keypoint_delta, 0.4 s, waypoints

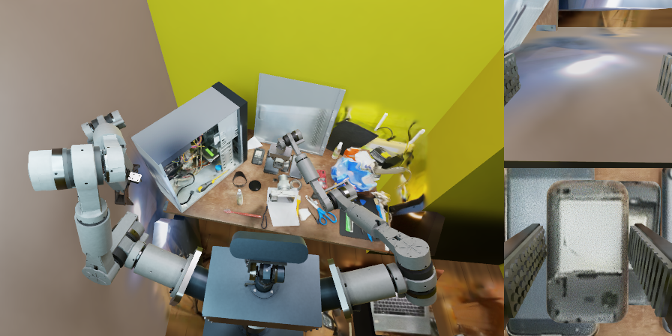R 159 1162 806, 9 91 41, 97 1 -23, 53. L -395 859 448, 0 100 0, -9 0 -100, 81. Camera 1210, 1 84 54, 100 -1 0

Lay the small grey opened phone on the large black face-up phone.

R465497498506501496492500504
